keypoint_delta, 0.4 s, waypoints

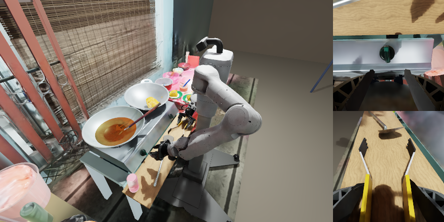R 131 882 896, -48 57 -67, -81 0 58, 76. L -86 774 576, -72 58 38, -47 -1 -88, 56. Camera 1103, 0 62 78, 100 0 0

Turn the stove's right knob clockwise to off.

R510464511503499498496499503 L500500500502501504498500496
